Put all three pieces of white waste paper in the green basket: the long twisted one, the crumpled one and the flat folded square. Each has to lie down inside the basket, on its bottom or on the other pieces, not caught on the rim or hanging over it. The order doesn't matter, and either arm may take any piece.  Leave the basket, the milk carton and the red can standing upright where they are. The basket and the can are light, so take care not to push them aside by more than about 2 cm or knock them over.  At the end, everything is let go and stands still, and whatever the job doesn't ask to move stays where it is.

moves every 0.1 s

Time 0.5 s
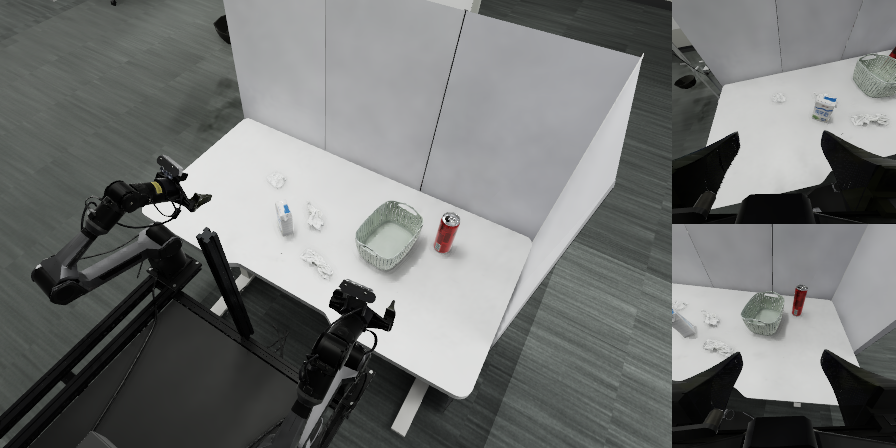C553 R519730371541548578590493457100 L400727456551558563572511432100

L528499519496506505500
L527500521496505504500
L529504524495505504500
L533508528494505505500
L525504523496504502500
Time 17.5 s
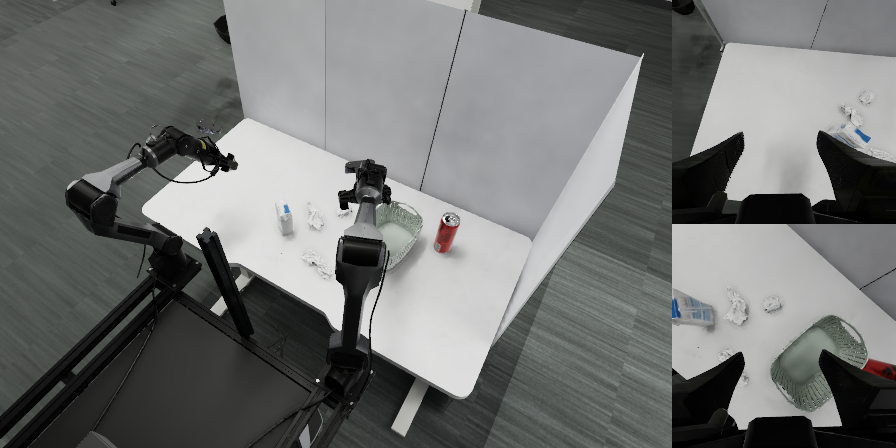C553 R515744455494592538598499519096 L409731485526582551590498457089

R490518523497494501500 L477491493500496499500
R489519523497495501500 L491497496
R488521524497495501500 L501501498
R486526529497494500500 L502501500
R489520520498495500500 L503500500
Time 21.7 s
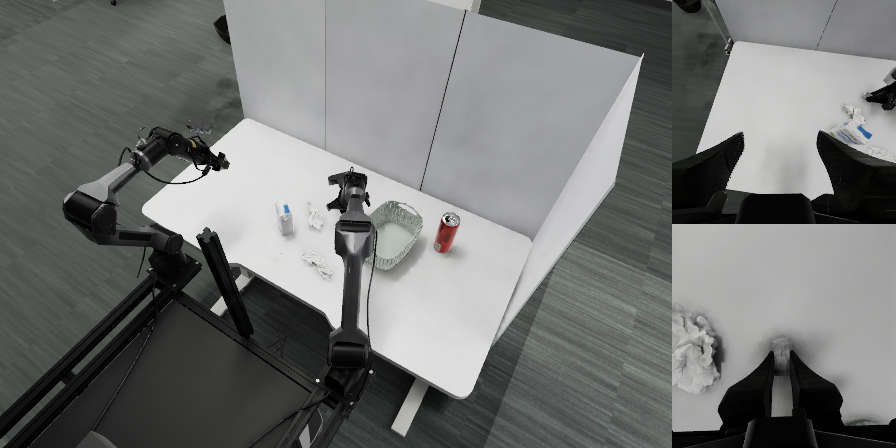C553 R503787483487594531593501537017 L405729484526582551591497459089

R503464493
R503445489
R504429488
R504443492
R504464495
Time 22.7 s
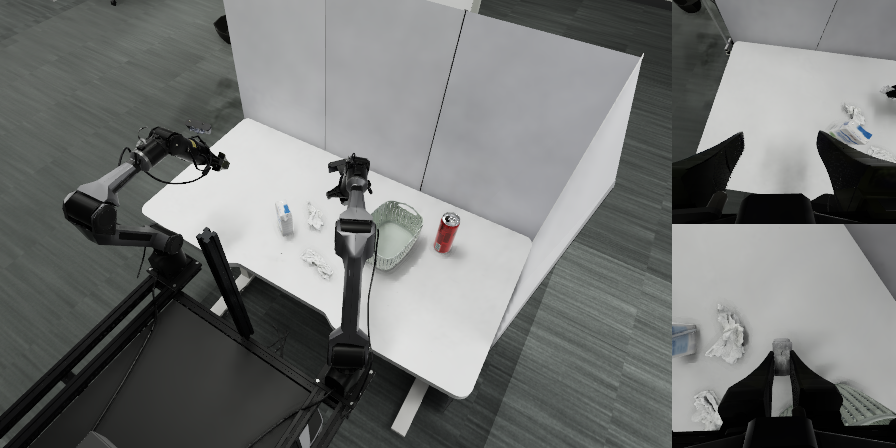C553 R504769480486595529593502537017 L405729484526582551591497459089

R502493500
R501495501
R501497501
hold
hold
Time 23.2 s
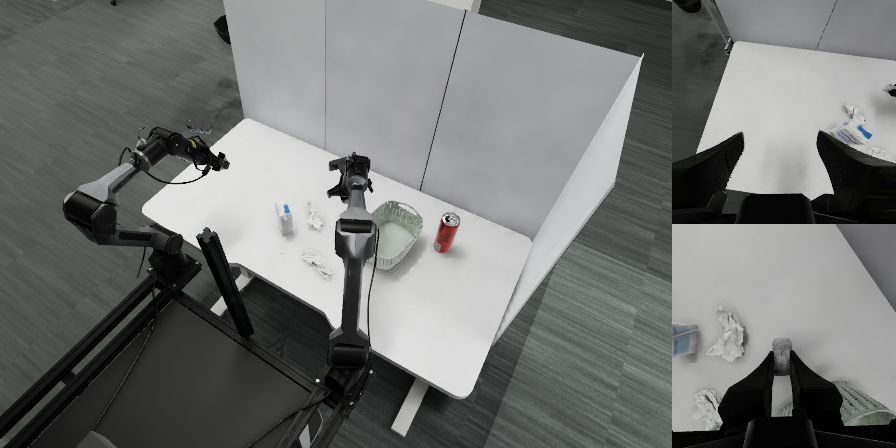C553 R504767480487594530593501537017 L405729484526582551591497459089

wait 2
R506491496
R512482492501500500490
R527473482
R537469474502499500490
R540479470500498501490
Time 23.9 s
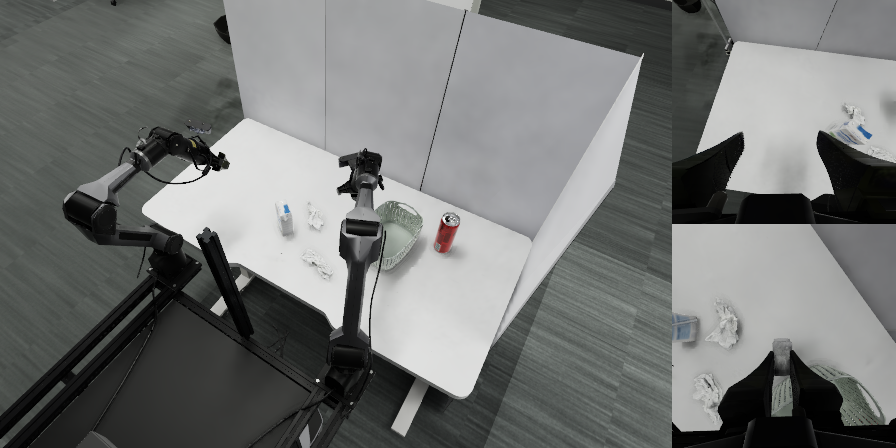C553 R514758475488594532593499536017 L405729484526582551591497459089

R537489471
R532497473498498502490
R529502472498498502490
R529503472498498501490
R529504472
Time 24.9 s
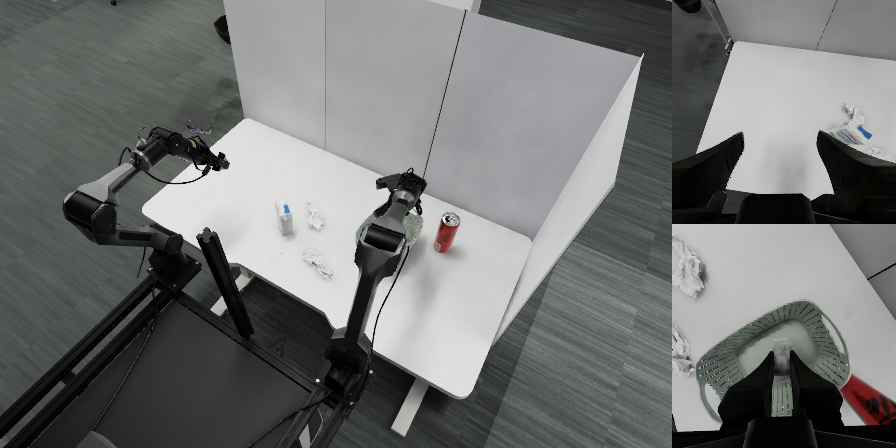C553 R539762456487595530593501537017 L405729484526582551591497459089

R495543507
R493549507
R491553506
R491540504
R491534503
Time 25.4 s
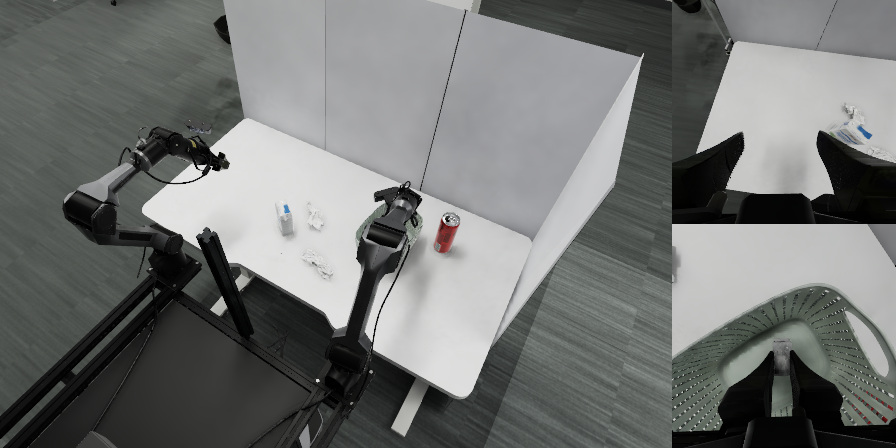C553 R538777457487594531593501537017 L405729484526582551591497459089

R492531503500501501490
R492529502
R493526501
R494519500499500501530
R494513500499500501530
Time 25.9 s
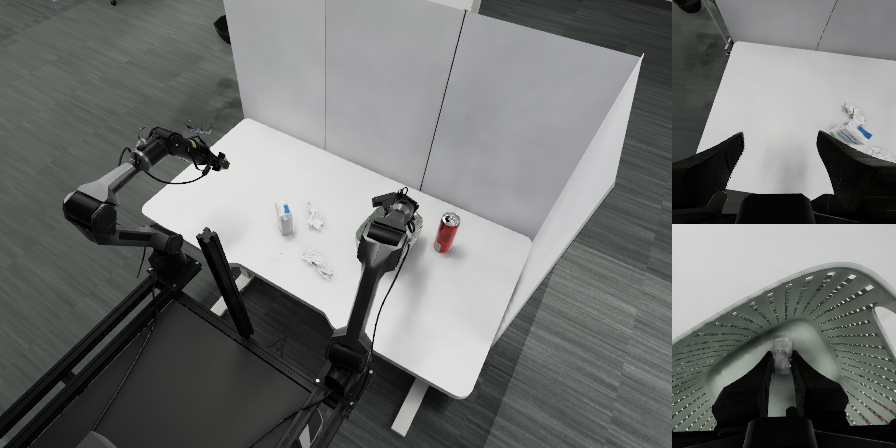C553 R538784458488594531593500536033 L405729484526582551591497459089

R494510500499500502523
R494510499
R494510499
R495510499
R495509499
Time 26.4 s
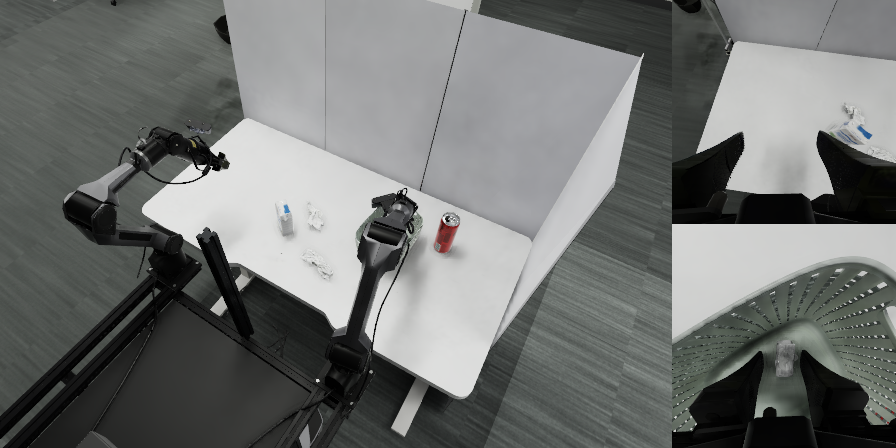C553 R537785458487594531593501536046 L405729484526582551591497459089

R497493497
R498477496500499500500
R497459492499497499500
R496445488498495498500
R493439483497493497500
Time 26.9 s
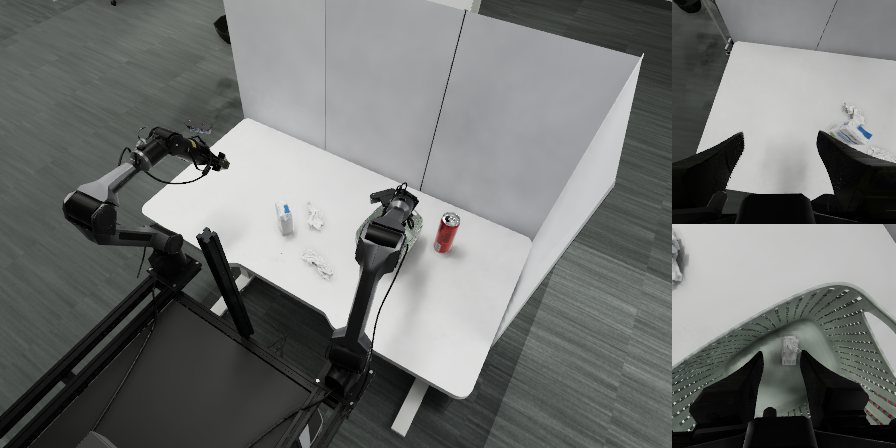C553 R535775456486594529592502539046 L405729484526582551591497459089

R491438481496491495500
R488444478494490495500
R486449477493489494500
R491466483495493495500
R497480490497496497500
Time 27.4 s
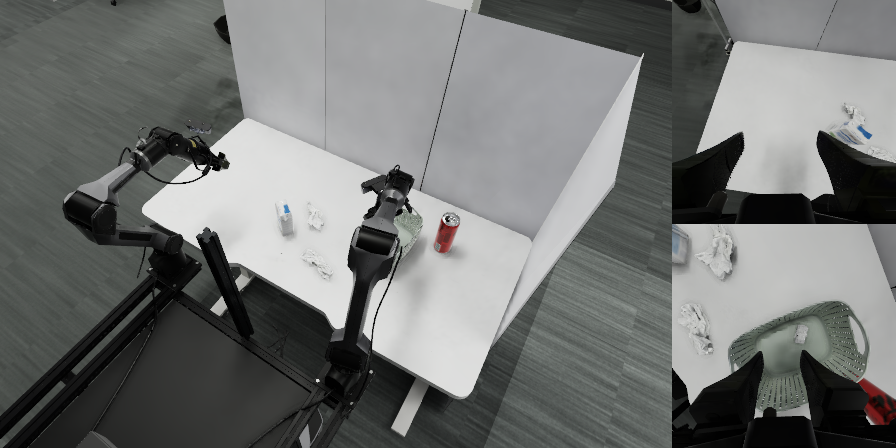C553 R530758449487597521586501551046 L405729484526582551591497459089

R502490495
R503493498
R503493498
R504493498
R503494499
R502495499
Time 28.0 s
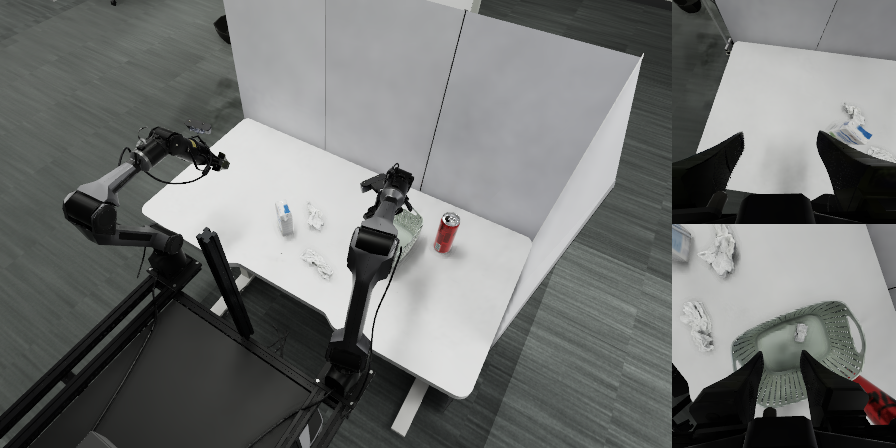C553 R530756449488597521586500552046 L405729484526582551591497459089

R501497499
hold
hold
hold
hold
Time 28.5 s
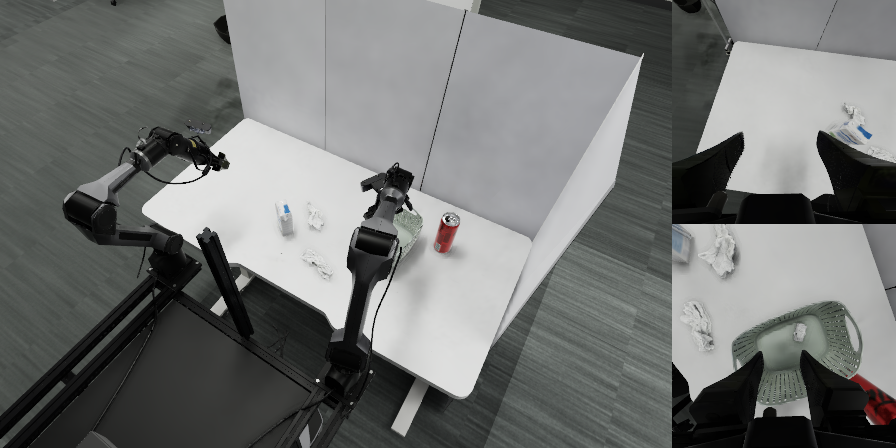C553 R530755449488597521586499551046 L405729484526582551591497459089

R489501497498499500538
R477502494497498499538
R466503489496497499524
R458504486495496499505
R459504486495496499500
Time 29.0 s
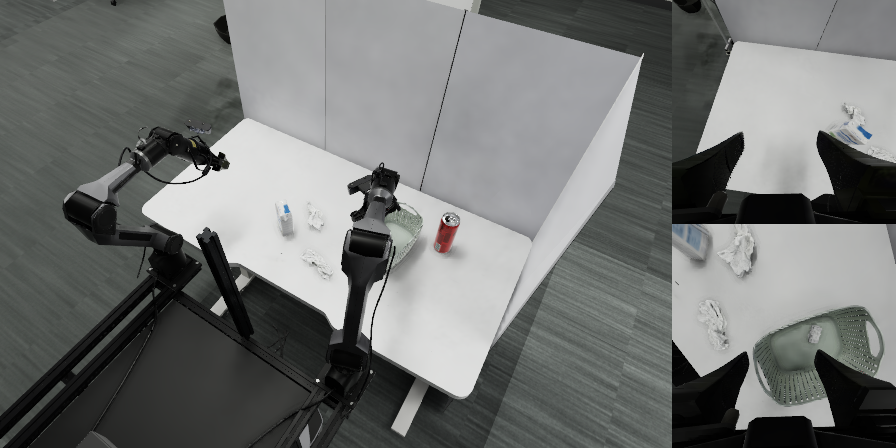C553 R520755445489598516584501554084 L405729484526582551591497459089

R459504485495497499500
R459505483495497498500
R461505483495497498500
R461508483495496498500
R461511483496496497500
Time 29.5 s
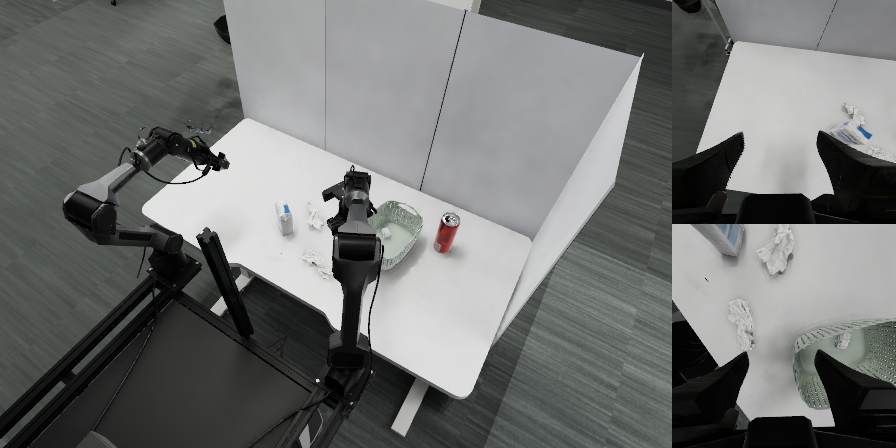C553 R503756439491599509581502559084 L405729484526582551591497459089

R463513483496496497500
R465518485496495497500
R468523488497495496500
R471525489497495496500
R480520493498497497500
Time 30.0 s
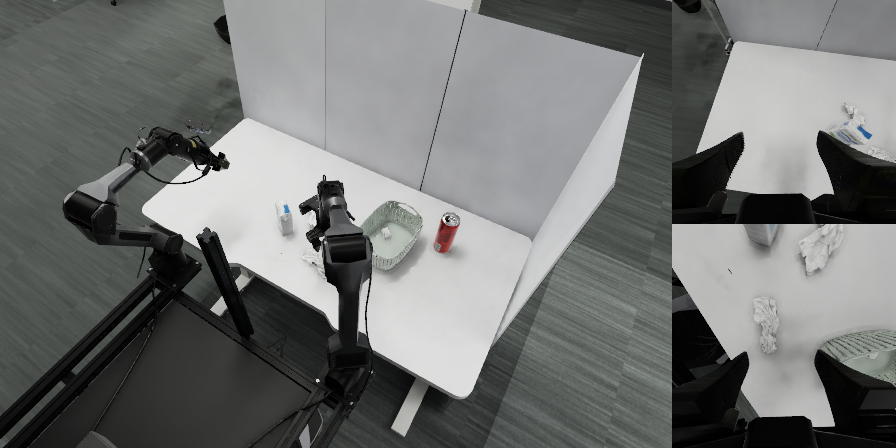C553 R490762432495600504577501564084 L405729484526582551591497459089

R485522494497498498500
R488522495497498498500
R489523495497497498500
R490522495497497498500
R492519496498498498500
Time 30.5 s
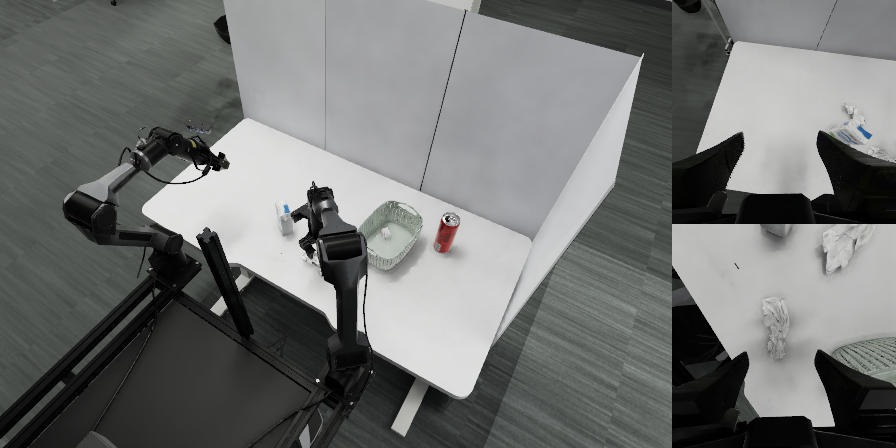C553 R485767430498600501575501566084 L405729484526582551591497459089

R494517497
R494516497498499499500
R494515497498498499500
R494515497498498499500
R495515497498498498500
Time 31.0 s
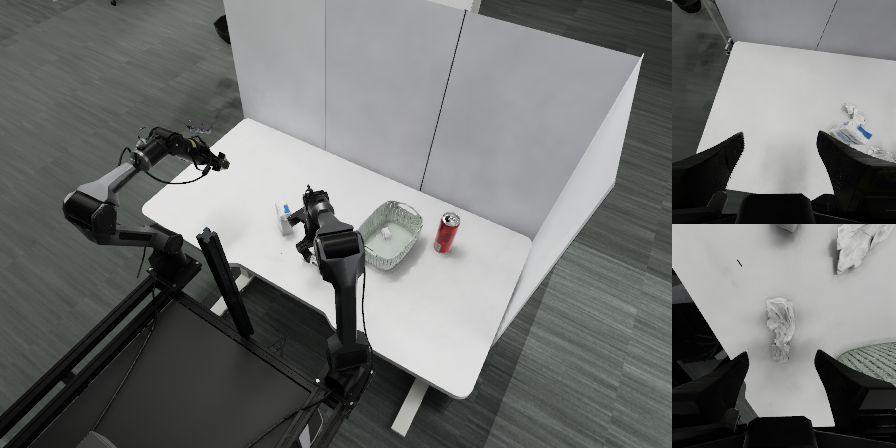C553 R483771429499600500574501567084 L405729484526582551591497459089

R497512498
R498510498
R499509498
R499508499
R499508499
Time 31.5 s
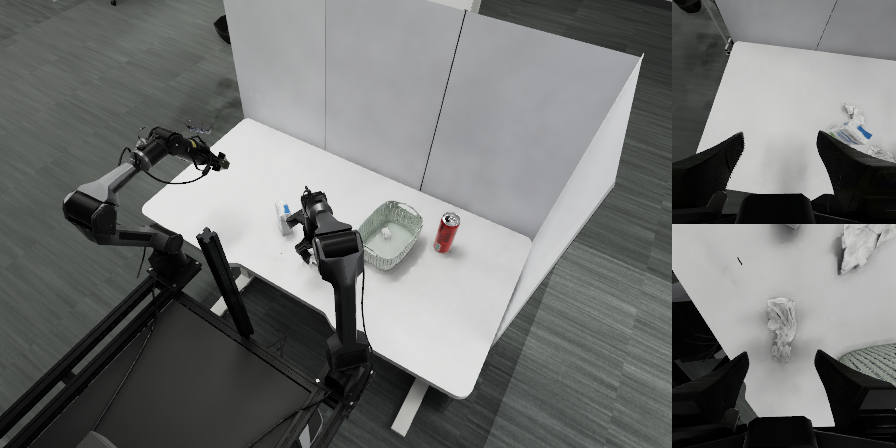C553 R483772429500600499574500568084 L405729484526582551591497459089

R499508499
R499507499
R500504499
hold
hold
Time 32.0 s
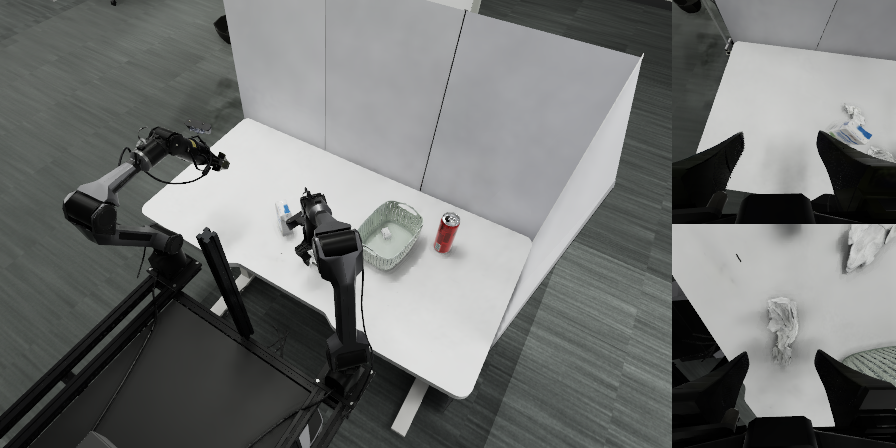C553 R483773428500600498573501568084 L405729484526582551591497459089

hold
R498512503500504501500
R496523506500508501500
R496530505500509501500
R497531503500510501500
R498526502500506500500
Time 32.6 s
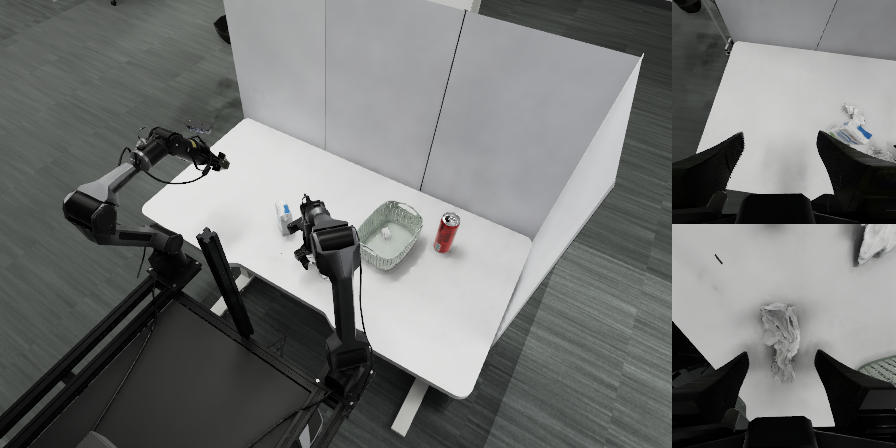C553 R482783429500600498579501561084 L405729484526582551591497459089

R499520502501504500500
R499514502
R499510501
R500505501500500500460
R500502500500500500460
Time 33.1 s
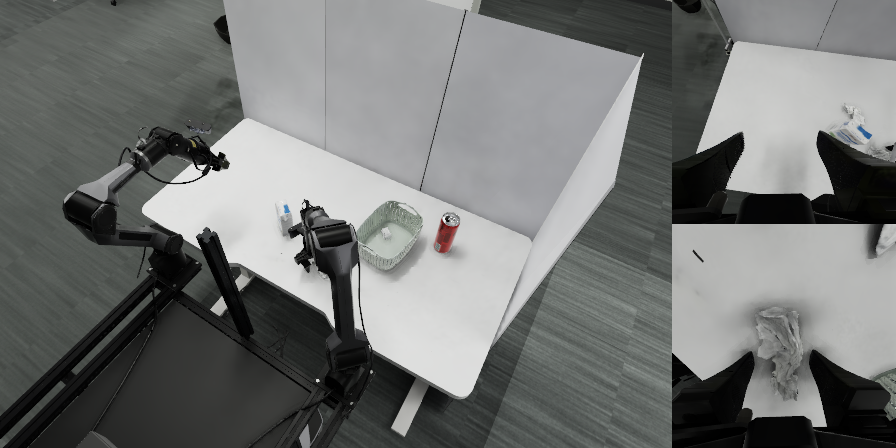C553 R482788430500600499580501559060 L405729484526582551591497459089

R500500500500500500460
R500500500500500501460
R500500500500500500463
R500500500500500500480
R500499500500500500488
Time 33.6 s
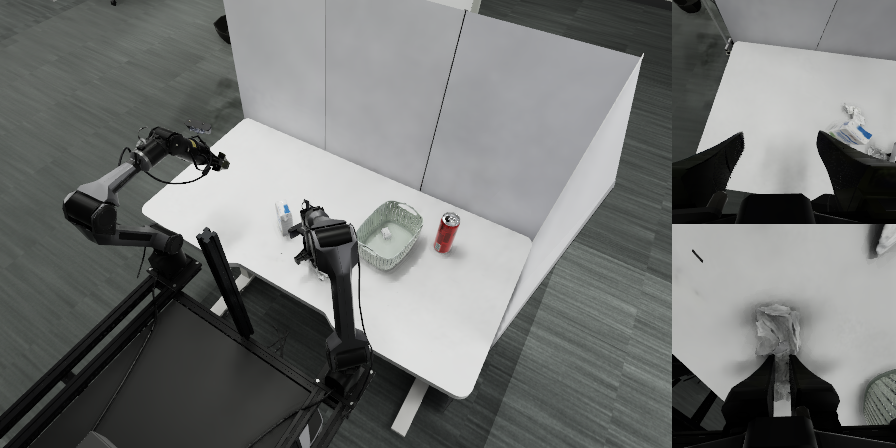C553 R482788430500600499580501559014 L405729484526582551591497459089

R500499500500500500488
R500500500500500500488
R500481500
R500462499
R500442500
R500430500
R499449500
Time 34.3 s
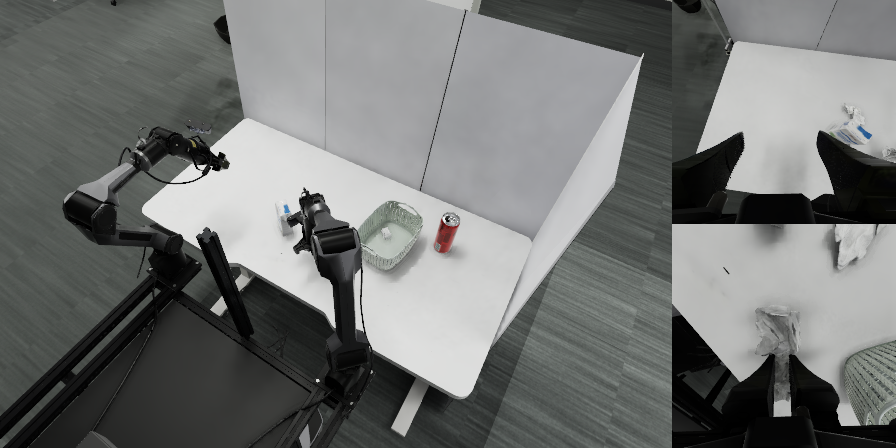C553 R482773430501600499581500559013 L405729484526582551591497459089

R499471498
R499489498
R499494499
R498493500
R498493500
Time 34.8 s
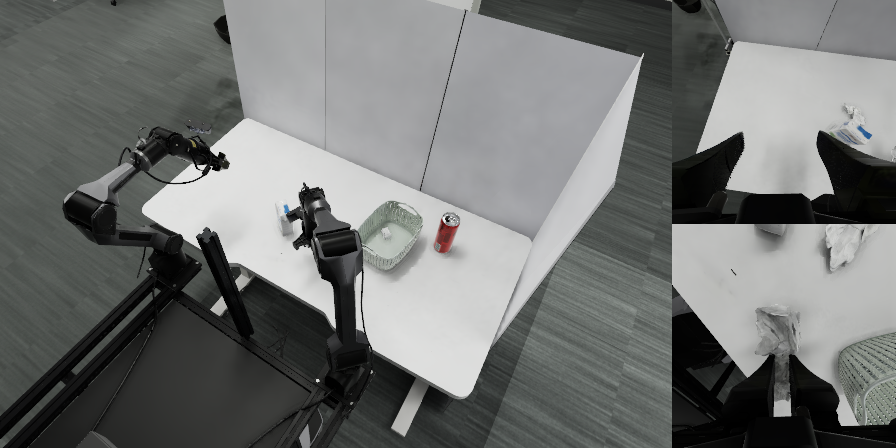C553 R482769430501600498581500559013 L405729484526582551591497459089

R498494500
R499496500
R499498501
hold
hold
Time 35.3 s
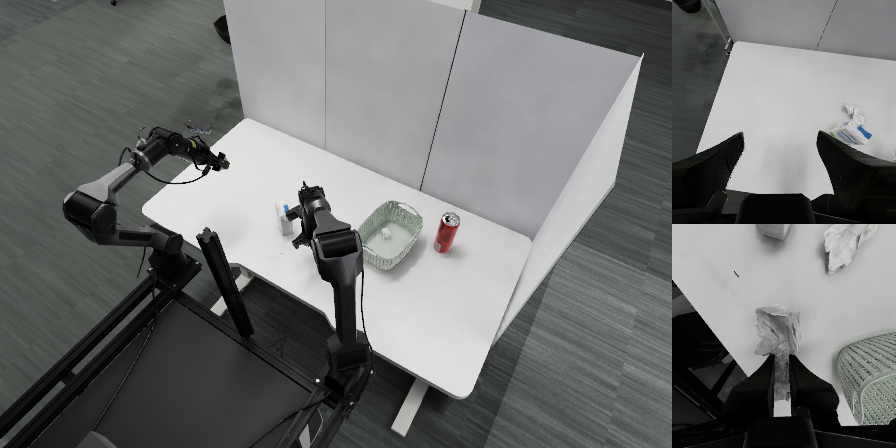C553 R482768430501600499580500560013 L405729484526582551591497459089

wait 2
R510493504502502501490
R521486508504503501490
R538476512507506501490
R553469515509508501490
R554470511508508500490
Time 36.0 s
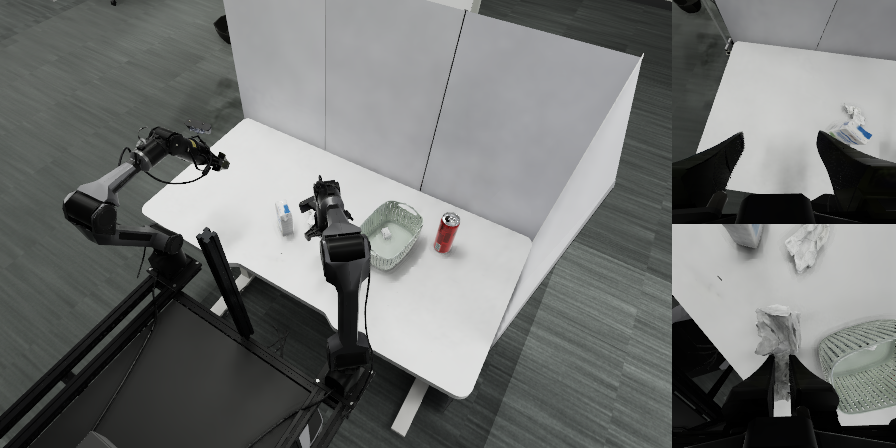C553 R493760434499600507584497554013 L405729484526582551591497459089

R549475506506507500490
R544480502505506499490
R531487501503504499490
R532489499503504499490
R537490498502505499490
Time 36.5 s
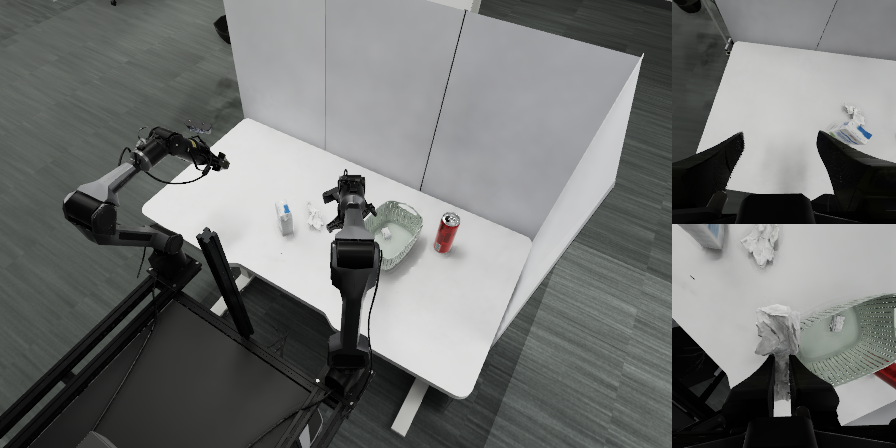C553 R508753435500599513587493548013 L405729484526582551591497459089

R543490496502506499490
R534493496501505499490
R533496502501505499490
R536498508502506499490
R541500513502507499490
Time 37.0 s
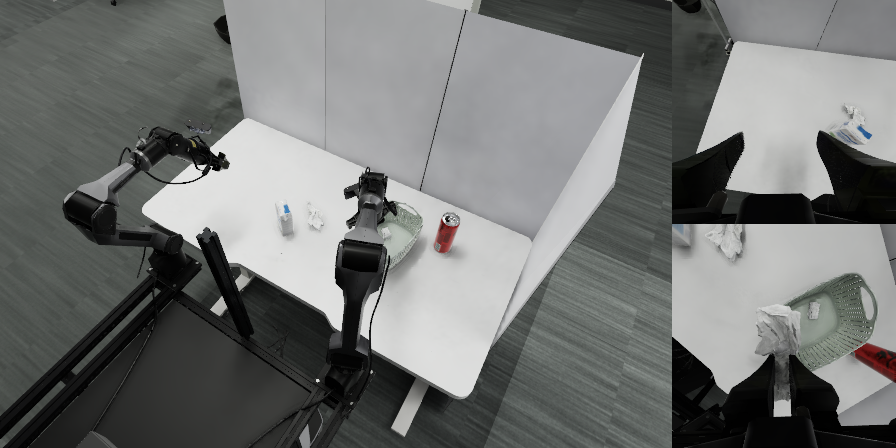C553 R523749436503599516591491541013 L405729484526582551591497459089

R532504509500506499490
R526516513498505500490
R523525518496506501490
R525531523496506502490
R520539517494506502490
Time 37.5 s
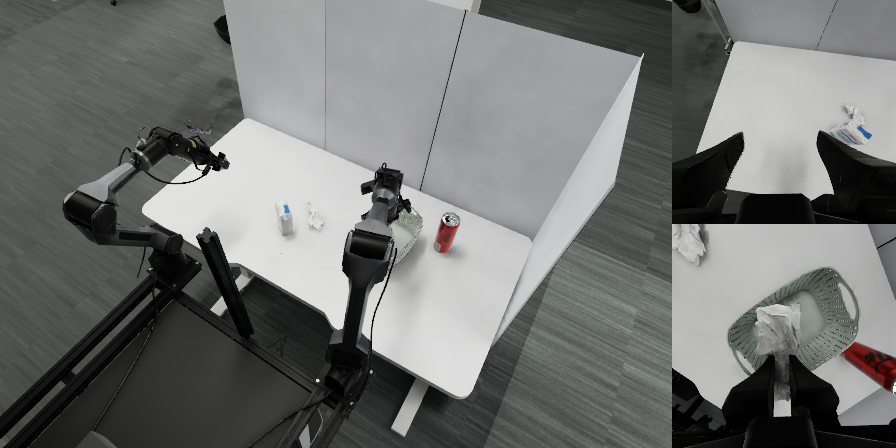C553 R533756443503599513594492534013 L405729484526582551591497459089

R514544510493505502490
R508548506492505503490
R506537505494504502490
R506537504496504501490
R505540503496503501490
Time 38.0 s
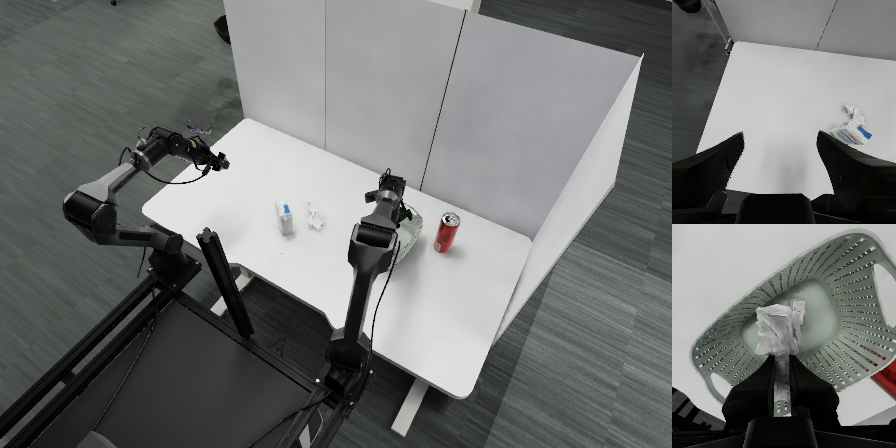C553 R535771445501600503595498532013 L405729484526582551591497459089

R504535503497503501490
R504535500497503501490
R503534499497503501490
R503530498498502501490
R502526497497502501490
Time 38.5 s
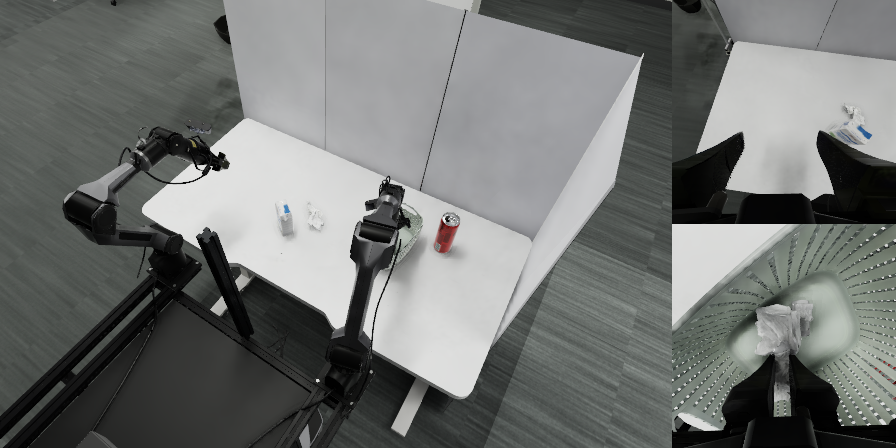C553 R535781445499600500595501531013 L405729484526582551591497459089

R502518497498502500534
R503512498499502500534
R503509499499502500526
R502509498499501500506
R502508498
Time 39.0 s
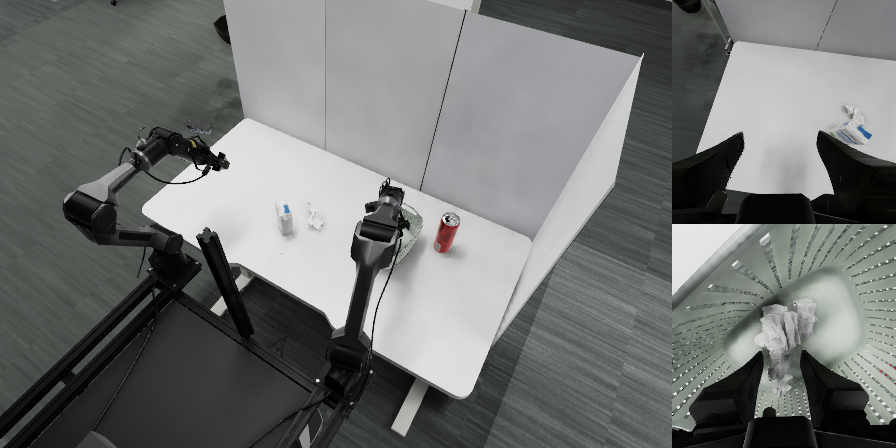C553 R535783445499600499595501530046 L405729484526582551591497459089

R503507498
R502507498
R502493499501501500500
R500479500502501499500
R497462502505500500500
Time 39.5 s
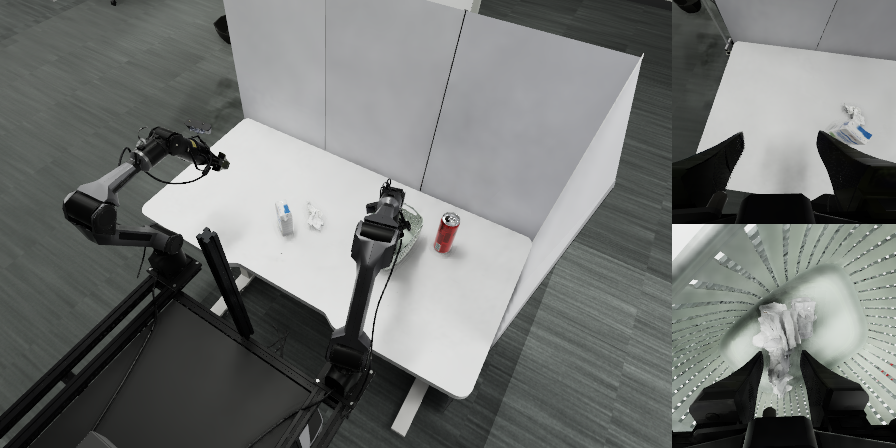C553 R536783445499600500596501529046 L405729484526582551591497459089

R494447505507500500500
R488440506510498501500
R484439508512497503500
R480444510513496504500
R477450511513495504500
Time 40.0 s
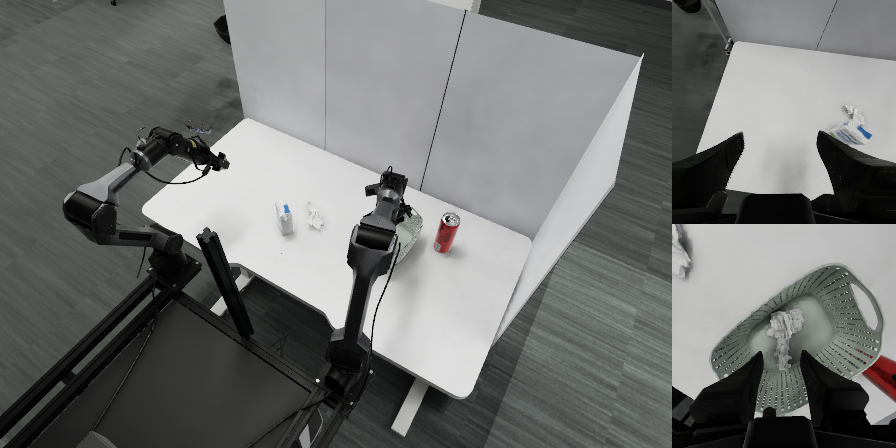C553 R533763448497599514596499529046 L405729484526582551591497459089

R482466508509496503500
R488479504506497501500
R494488502503498500500
R496491500
R496493500
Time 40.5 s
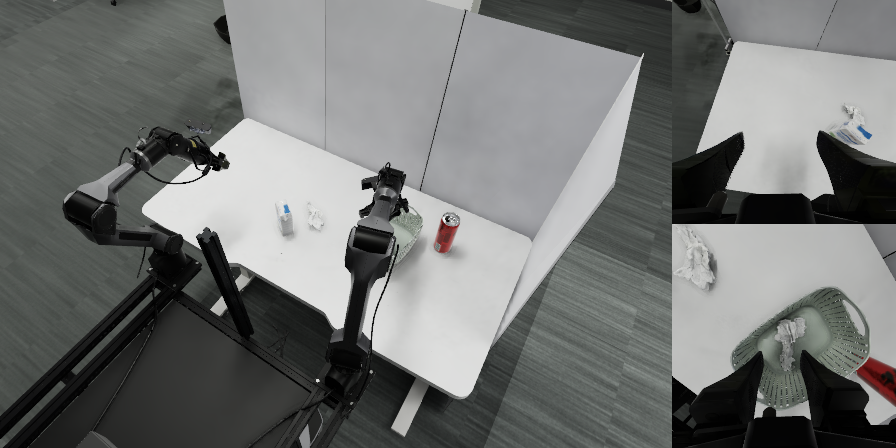C553 R530758449495598519595499530046 L405729484526582551591497459089

R496493500
R497494500
R498496499
R499498499
hold
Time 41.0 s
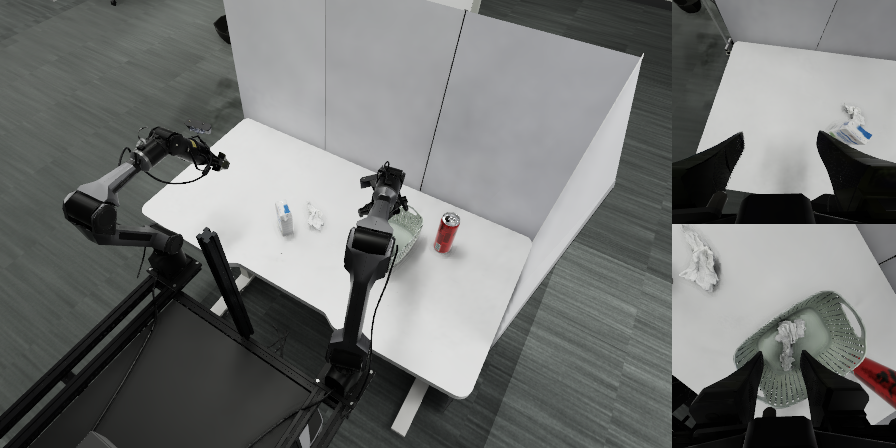C553 R529756449495598520595498532046 L405729484526582551591497459089

hold
hold
hold
hold
R490500506500500502530
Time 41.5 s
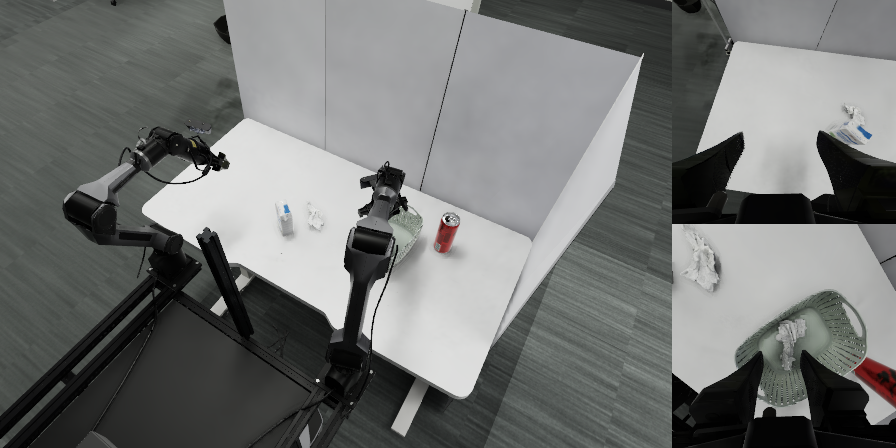C553 R529756449495598520595499532053 L405729484526582551591497459089

R480500513501500503530
R470500519502500505517
R464503522502501506500
R465505521501501506500
R464507521501501506500
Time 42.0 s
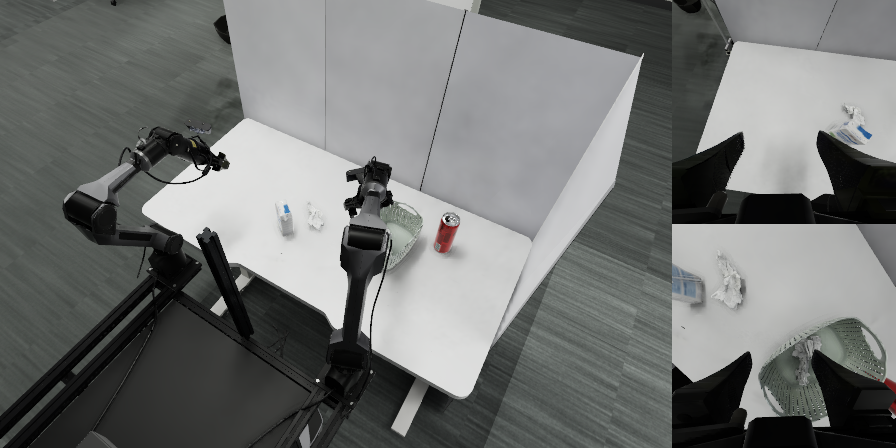C553 R516755456489597522594503534076 L405729484526582551591497459089

R463507521501501506500
R465508519501501506500
R465513520501501506500
R466518522502501506500
R470519523502501506500
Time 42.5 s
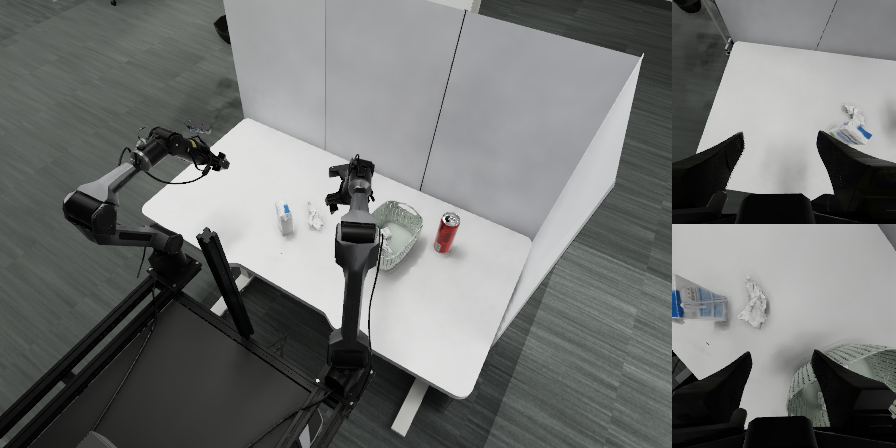C553 R501759462481595523593510535076 L405729484526582551591497459089

R469520524502502506500
R469519524502502506500
R470518523502502505500
R480514518502501504500
R484512515501501503500
